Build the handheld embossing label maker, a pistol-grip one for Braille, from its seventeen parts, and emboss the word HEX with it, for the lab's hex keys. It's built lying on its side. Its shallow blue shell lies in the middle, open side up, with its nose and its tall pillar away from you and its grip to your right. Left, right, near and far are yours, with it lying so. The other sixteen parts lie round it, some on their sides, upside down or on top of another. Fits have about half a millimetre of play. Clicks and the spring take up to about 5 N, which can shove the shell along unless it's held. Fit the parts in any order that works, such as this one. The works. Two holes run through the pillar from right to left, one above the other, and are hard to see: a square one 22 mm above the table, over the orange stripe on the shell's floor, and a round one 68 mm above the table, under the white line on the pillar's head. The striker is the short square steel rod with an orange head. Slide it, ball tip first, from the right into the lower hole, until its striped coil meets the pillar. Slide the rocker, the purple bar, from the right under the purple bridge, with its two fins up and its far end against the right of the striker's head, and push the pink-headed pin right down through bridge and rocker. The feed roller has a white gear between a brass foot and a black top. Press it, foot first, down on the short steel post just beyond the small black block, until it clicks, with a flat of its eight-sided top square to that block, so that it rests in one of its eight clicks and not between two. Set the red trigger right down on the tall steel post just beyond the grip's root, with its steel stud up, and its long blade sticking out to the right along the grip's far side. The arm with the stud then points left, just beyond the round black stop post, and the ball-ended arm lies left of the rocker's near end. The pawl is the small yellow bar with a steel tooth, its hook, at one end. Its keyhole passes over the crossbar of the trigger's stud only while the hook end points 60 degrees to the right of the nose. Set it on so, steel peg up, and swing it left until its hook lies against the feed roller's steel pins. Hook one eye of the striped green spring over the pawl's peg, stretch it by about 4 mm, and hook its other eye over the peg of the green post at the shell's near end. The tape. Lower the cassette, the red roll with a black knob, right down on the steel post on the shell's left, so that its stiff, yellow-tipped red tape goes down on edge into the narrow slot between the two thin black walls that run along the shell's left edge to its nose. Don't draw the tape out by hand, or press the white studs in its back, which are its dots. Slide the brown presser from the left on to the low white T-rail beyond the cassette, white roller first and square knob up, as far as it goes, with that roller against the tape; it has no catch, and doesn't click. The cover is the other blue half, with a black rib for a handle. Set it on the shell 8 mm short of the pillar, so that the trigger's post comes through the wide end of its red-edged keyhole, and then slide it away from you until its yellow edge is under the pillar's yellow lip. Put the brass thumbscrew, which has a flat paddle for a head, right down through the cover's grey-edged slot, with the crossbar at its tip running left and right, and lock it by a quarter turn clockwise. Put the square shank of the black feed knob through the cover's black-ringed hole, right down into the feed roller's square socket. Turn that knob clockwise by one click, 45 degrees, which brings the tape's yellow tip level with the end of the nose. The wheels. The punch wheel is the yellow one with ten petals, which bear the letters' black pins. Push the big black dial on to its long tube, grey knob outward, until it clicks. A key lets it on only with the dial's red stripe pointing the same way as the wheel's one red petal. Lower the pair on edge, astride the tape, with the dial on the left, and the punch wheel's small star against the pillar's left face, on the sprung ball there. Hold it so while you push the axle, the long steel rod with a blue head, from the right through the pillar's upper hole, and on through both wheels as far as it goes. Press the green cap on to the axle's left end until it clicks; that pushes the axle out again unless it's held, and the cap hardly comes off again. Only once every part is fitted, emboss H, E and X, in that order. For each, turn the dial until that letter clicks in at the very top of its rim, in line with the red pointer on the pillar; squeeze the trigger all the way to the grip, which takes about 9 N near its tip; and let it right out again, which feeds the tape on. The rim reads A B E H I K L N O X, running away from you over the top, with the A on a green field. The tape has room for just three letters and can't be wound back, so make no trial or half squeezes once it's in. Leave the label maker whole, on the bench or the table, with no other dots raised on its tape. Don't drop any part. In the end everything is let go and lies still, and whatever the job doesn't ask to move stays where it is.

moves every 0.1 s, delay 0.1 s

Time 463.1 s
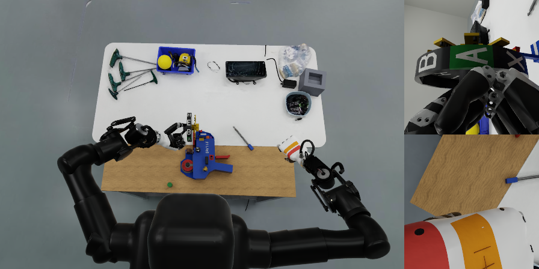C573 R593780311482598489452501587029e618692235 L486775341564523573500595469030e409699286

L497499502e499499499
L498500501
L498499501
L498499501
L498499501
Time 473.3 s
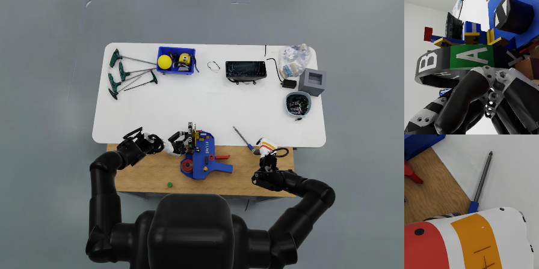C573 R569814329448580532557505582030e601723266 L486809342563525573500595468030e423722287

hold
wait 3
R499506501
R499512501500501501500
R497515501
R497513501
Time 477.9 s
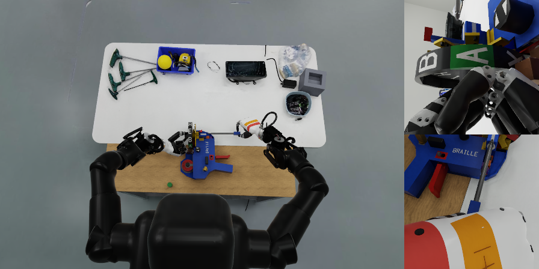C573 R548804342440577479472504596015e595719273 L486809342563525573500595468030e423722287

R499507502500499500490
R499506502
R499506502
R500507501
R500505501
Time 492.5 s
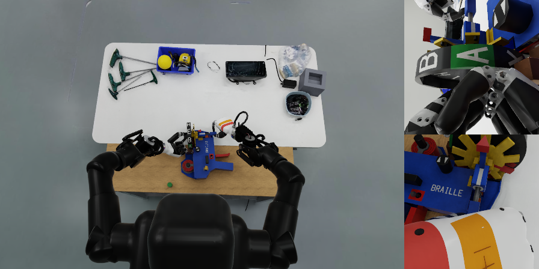C573 R519809344440576477470505595015e579725280 L485809341559525577501595468030e421722287

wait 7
R499498502 L500499500500499500490
R498497503 L499499500500498501490
R496497502
R494497502
R493497502
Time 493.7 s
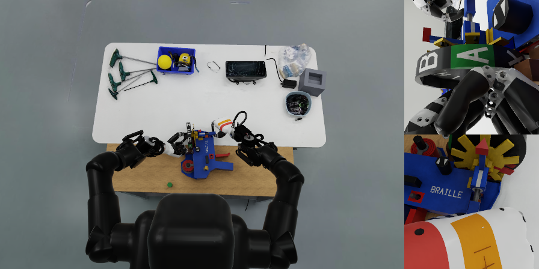C573 R518809344440577477470505595015e579725281 L485809341558526578501595468030e421721287

R492497501
R494497501
R496497502
R497498502
R498498502
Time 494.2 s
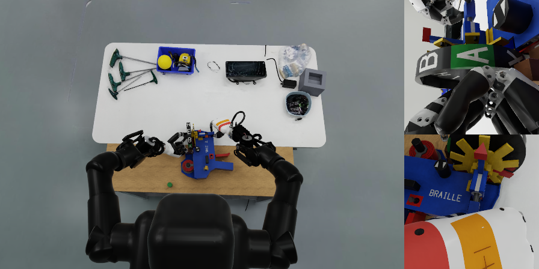C573 R517809344440577477470505595015e578725281 L485809341557526578500595468030e421721287

R499497502
R499497502
R499497502
R499498502
R498500500
R498502499 L499499500
R498503499
R497502499
R496502499
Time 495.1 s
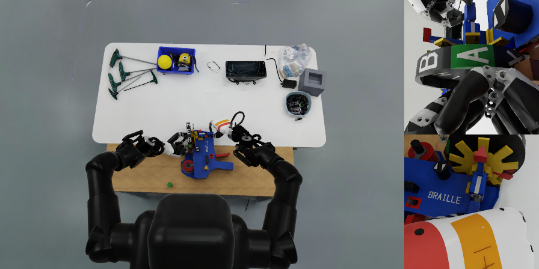C573 R516809344440576477469504595015e577726281 L485809341557526578501595468030e420721287

R495502498
R495502498
R497502499
R499502499
R501502499
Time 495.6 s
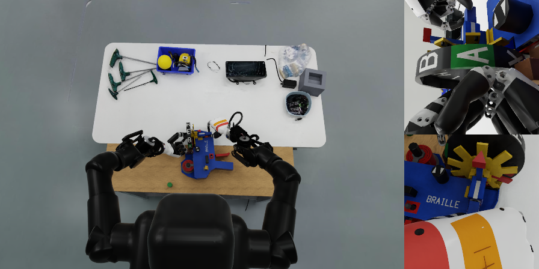C573 R514809343439576477470504595015e576726281 L484809341557526578501595468030e420721287

R501502499
R501502499
R501502499
R501502499
R501502499
R501501499
R501500500
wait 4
L500500500500500500520
L500500500500500500520
L500500500500500500516
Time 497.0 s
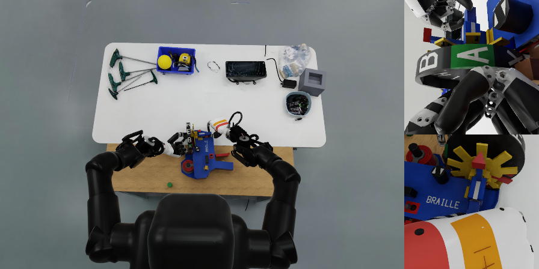C573 R514809343440576477470504595015e576726281 L485808341558526578501595468033e420721287

L498502500500499500505
L498502500
L498502500
L498502500
L493499493
L488496485
L479492479500506502493
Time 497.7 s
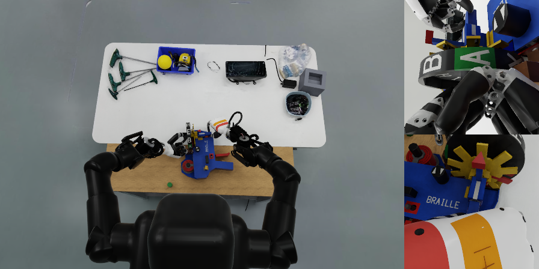C573 R514809343440576477470504595015e576726281 L484808339558525578501595468037e418720286

L473489479501511504493
L473488485503514505500
L476490487504517504500
L477492489505517504500
L477493489505517505500
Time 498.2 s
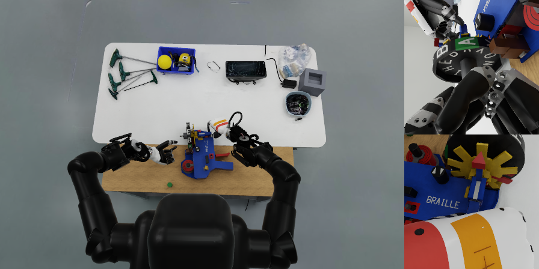C573 R514809343440576477470504595015e576726281 L473805328573527562488596473037e410712285

L479494488506517505500
L481494489507517504500
L482495487507517504500
L482495487508516504500
L484495488509516504500
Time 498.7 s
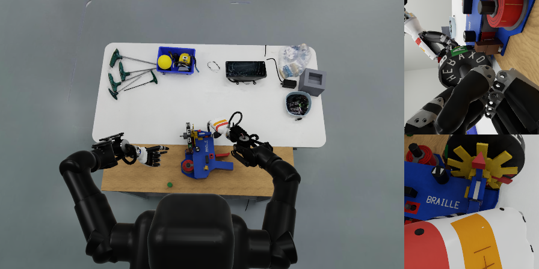C573 R514809343440576477470504595015e576726281 L463803320588528539473596491037e406706284

L485496488509515504500
L487496488510515503500
L488496487511515503500
L489497487512514504500
L491497487512513504500
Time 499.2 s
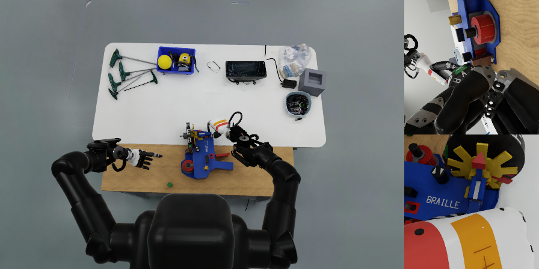C573 R514809343440576477470504595015e576726281 L456802312594529518468593517037e403701283

L493497487513512504500e498488498
L494498487513512504500e498489498
L498497487514513504500
L497498487514512504500
L499499486514511504500
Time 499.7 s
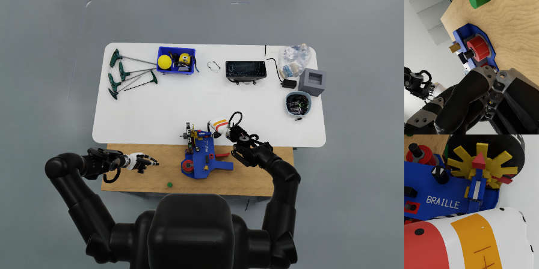C573 R514809343440576477470504595015e576726281 L453802305594534503468583546037e402697281

L500499487515510505500
L502500485515510505500
L503500485515510505500
L504501484515510505500
L505502483514509505500
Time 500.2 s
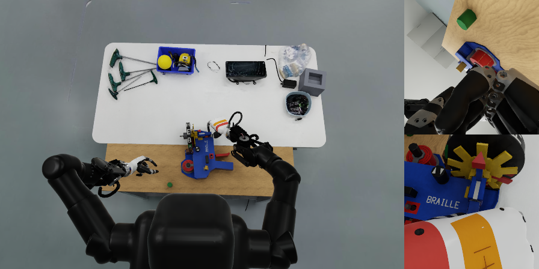C573 R514809343440576477470504595015e576726281 L453803298590543496473562573037e401697281

L507503483514509505500
L508504482514509505500
L510505480510509503500
L505504486508506503500
L504503489512505505500e443540433
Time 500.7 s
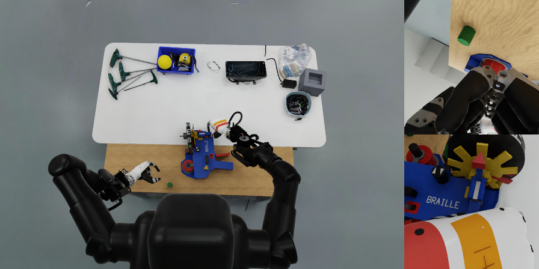C573 R514809343440576477470504595015e576726281 L459803291586550492484541590037e400704279

L488509486515502509500e446548420
L484513482518503512500e460549422
L486516479520504513500e474546428
L489517475520505513500e486543435
L491515477513502509500e492530451
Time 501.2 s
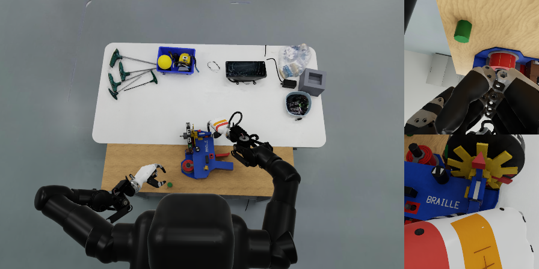C573 R514809343440576477470504595015e576726281 L463803289582557496494515599037e386719258

L495517479507501506500e499523467
L500518481502501504500
L504512490503502502500
L505508495503502501500
L503507497e502510485
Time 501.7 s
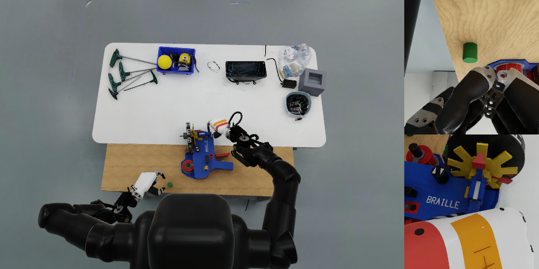C573 R514809343440576477470504595015e576726281 L462809283577564501497501600037e385729245

L503506499e502510483
L502511491
L502509495
L502505499
L501502499e501505488
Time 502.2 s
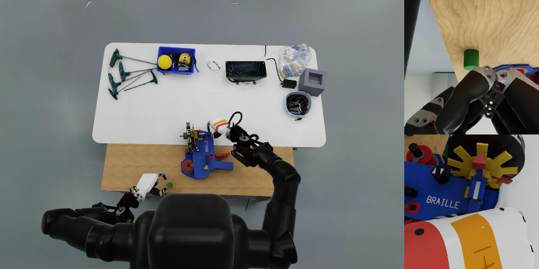C573 R514809343440576477469504595015e576726281 L463812282576564502497500600037e386733241

Le500504488
L500504493
L501502497
hold
hold
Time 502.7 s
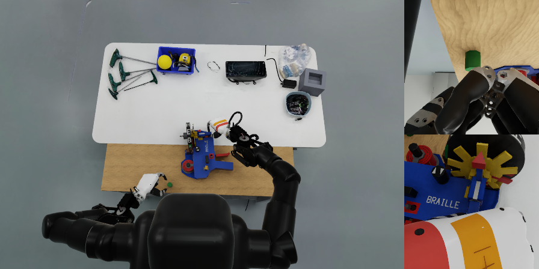C573 R514809343440576477469504595015e576726281 L463813282577564501497501600037e386734238

hold
hold
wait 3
L502505500
L504511500
L505513500
